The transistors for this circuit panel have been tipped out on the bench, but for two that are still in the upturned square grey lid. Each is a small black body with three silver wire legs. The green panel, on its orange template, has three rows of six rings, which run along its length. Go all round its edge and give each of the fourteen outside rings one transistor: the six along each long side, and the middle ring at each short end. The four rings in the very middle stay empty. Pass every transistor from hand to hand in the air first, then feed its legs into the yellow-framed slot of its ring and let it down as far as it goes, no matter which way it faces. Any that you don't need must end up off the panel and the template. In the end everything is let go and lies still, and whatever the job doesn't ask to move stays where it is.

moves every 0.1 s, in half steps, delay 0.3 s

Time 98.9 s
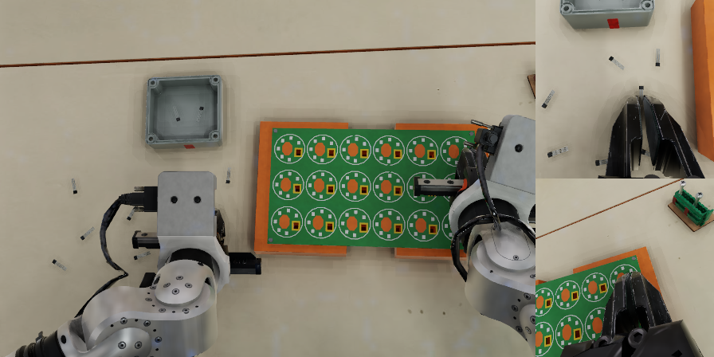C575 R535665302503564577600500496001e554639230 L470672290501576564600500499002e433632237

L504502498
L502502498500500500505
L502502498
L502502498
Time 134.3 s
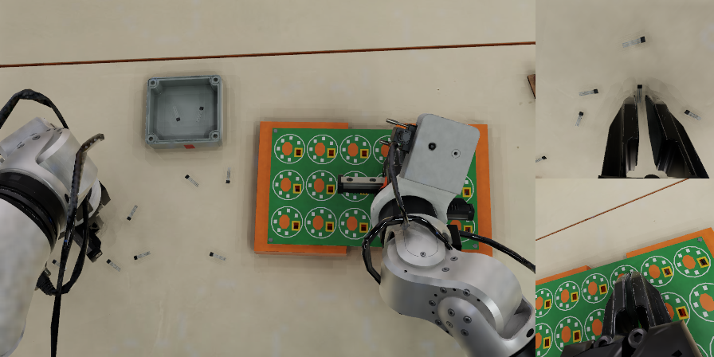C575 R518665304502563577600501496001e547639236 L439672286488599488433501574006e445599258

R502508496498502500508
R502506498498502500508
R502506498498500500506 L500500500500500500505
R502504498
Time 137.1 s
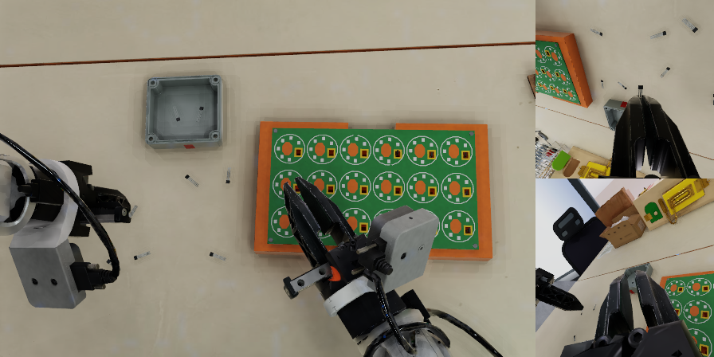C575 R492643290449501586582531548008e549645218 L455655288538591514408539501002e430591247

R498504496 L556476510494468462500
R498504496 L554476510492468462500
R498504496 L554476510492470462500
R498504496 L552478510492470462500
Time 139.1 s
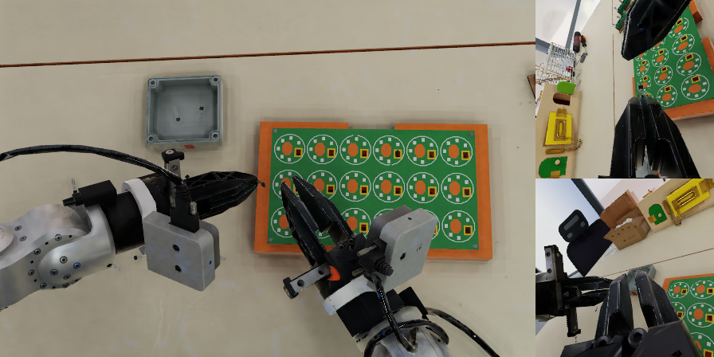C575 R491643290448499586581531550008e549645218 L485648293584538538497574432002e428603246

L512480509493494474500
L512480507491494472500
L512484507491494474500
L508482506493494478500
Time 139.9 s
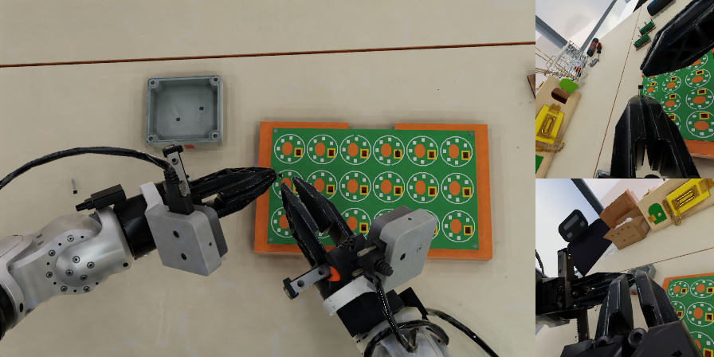C575 R491643290448499586581531549008e549645218 L488647293589521541520562424002e430609247

L504488502
L504488502
L504488504502498494500
L504488504502498494500
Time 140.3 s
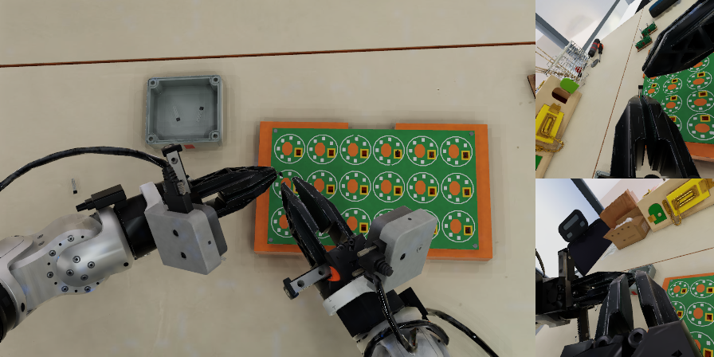C575 R491643290448499586581531549008e549645218 L488647293589521540520562424002e430610247

L504488504502498494500
L506488502
L506488500
L506490500
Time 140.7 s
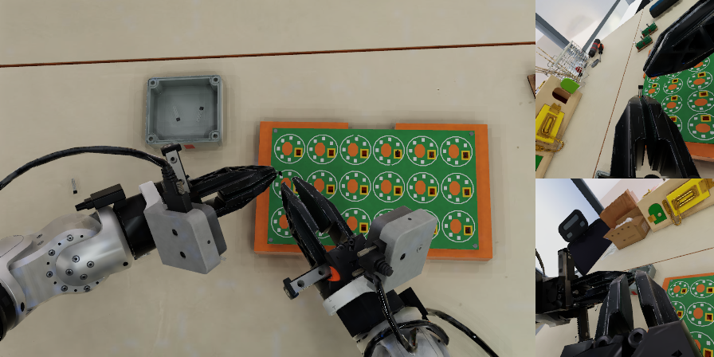C575 R491643290448499586581531549008e549645218 L488647294589520541521562424002e430610247

L504490502
L504490502
L504490502
L504490502
L504490502
L504490502
L502492502
L502496500
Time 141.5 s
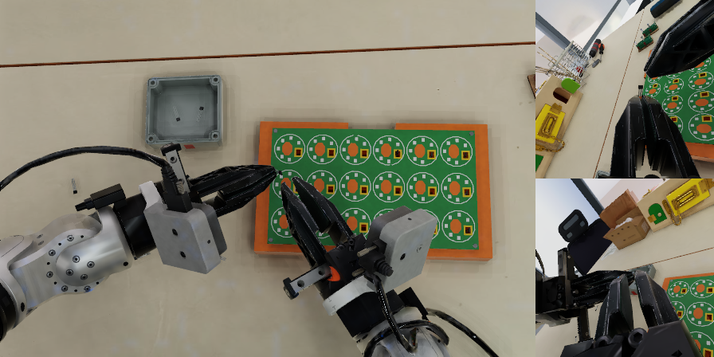C575 R491643290448499586581531549008e549645218 L488646294589520541521562425002e430610247

hold
hold
hold
hold
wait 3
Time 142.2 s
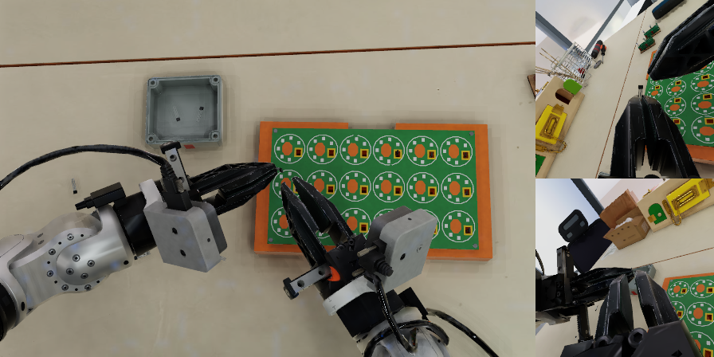C575 R491643290448499586581531549008e548645218 L489646294589519542522562425002e430610247

hold
R498500504
R494500510
R493502516500500502500
R495502514
R497500512
R495496514
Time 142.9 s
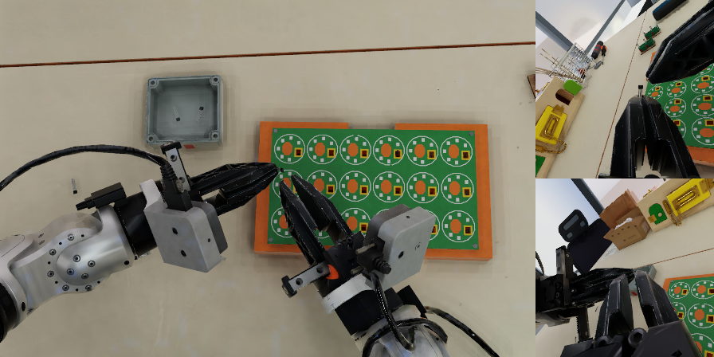C575 R491643291448499585581531550008e548646219 L489646294589518542522562425002e430610247

R498496510
R500498504
hold
hold
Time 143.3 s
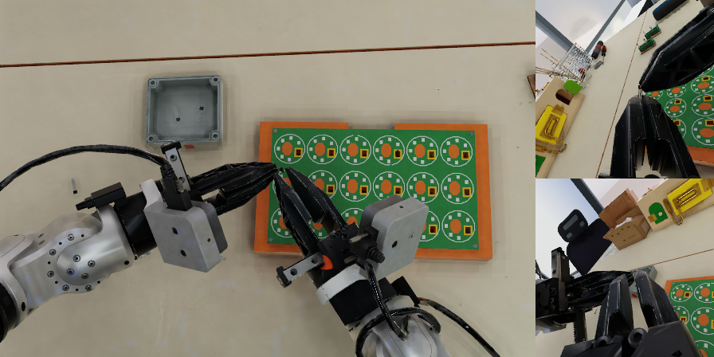C575 R490644292448499585581532549008e547646220 L489646294589518542522562425002e430610247

hold
R502498502
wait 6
R500498502
R500496504
R500498502
R500502500
R498502498500500498495
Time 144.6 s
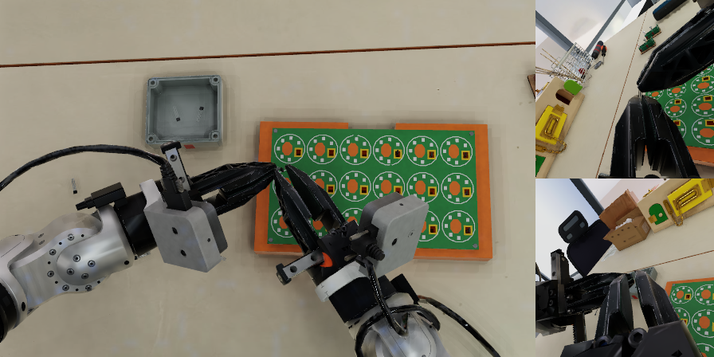C575 R490643293448498586581532549008e547646220 L489646294589518542522562425002e430610247

R498502498500500498495
hold
hold
hold
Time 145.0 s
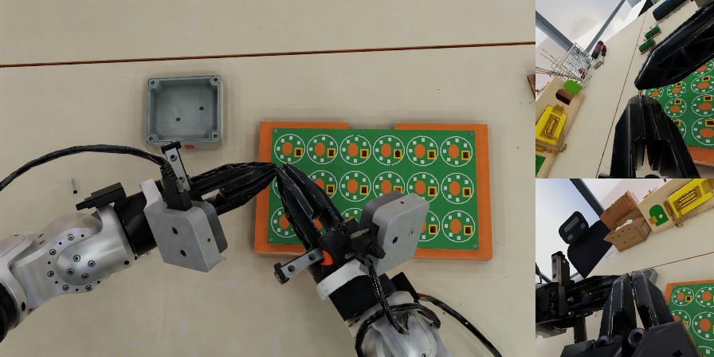C575 R490643293448498586581532549001e547646221 L489646294589518542522562425002e430610247

hold
hold
hold
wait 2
L500500500500500500514
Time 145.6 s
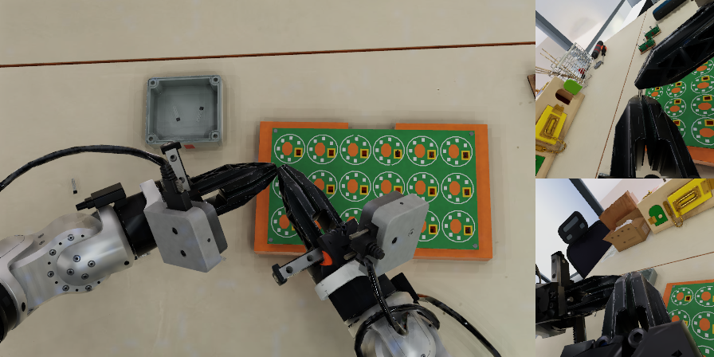C575 R490643293449498586581532549001e547646221 L489646294589518542522562425002e430610247

L500500500500500500513
L500500500500500500508
hold
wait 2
R510502496488506493500 L490500494491502514500
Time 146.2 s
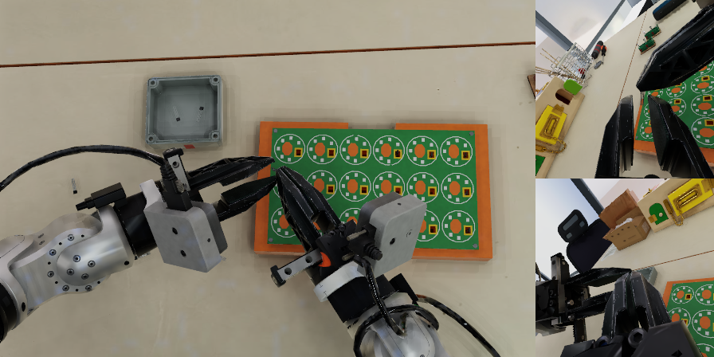C575 R490643293448499585581531550001e547646221 L489646294589518542522562425014e429609247

R518504493477512485500 L481500487483506529500
R526508497469516481500 L473510481476506541500
R528512503467516478500 L471524473472506543500
R535518514467516478500 L471534469472506543500
R539524518467518478500 L469536467472506543500
R543528524467520477500 L469540467472508543500
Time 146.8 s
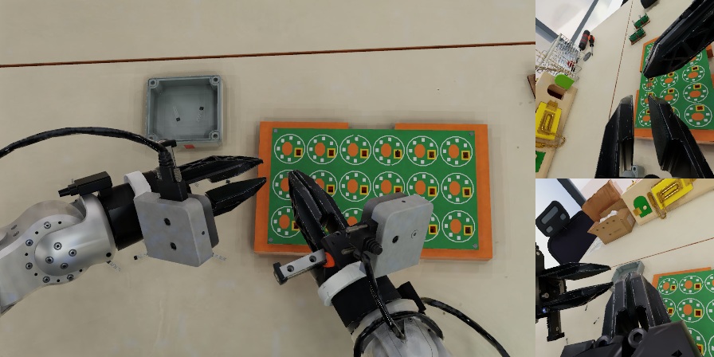C575 R493644292457517589588529537001e548645223 L485644292585539536508558419014e427601245

R543530528469520477500 L469544467472508543500
R543536532469522477500 L469548469472506543500
R543542532469524477500 L469548471472506543500
R541544532469524475500 L473552471472508543500
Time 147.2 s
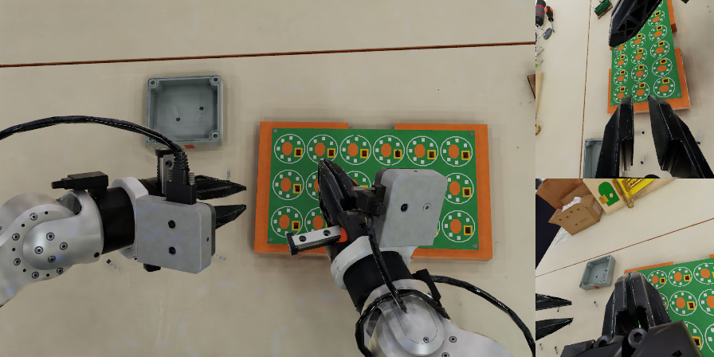C575 R500648296470538588595522523001e547643229 L481649287574563523490544411014e426595244

R537546528471524475500 L473554473474508543500e517504521
R529540521477522479500 L475554477474506541500e521510525
R519532513483518483500 L481546487480506535500
R514520509489512487500 L484534495485506527500
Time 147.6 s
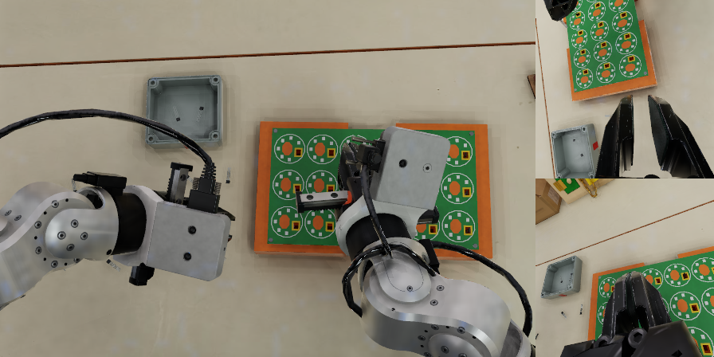C575 R506655302489555582599511506001e543641235 L477657281557582507476525406014e429594246

R510516506492508492500 L482528499489504524500
R506512506494504494500 L484526499489502522500
R502510506496502496500 L486526499491502520500
R502504506 L486518501493502516500
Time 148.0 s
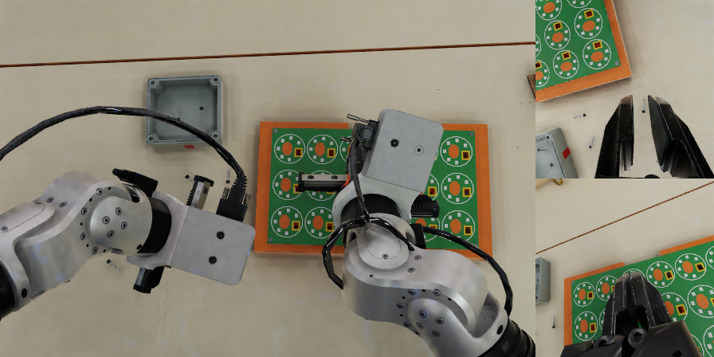C575 R509660303500563578600503497001e540640238 L476663278543590495469510406014e433595250

R500500504 L486518501497500512500
R500496504 L488518501498500508500
R500496504 L490520502498500506500
R500496504 L490518504500500506500
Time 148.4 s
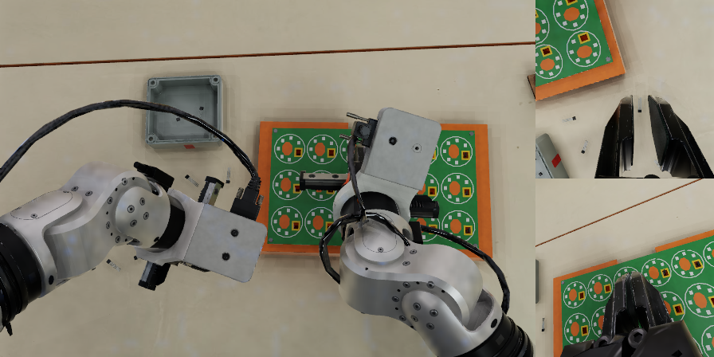C575 R509662303502565576600501496001e540640239 L475666278536593490466503406014e436596253

R500496504 L490512502
R500496504 L492508502
R500496504 L492506502
L492506502
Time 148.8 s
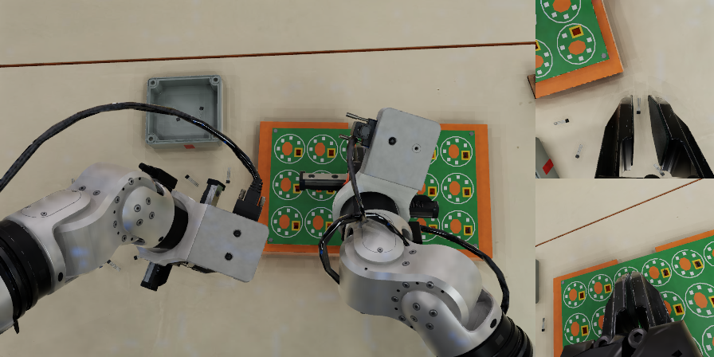C575 R509662303502565576600502496001e540640239 L475668278535593489466501406014e437597253

L490506502
L490506502
L490504502
L492504502
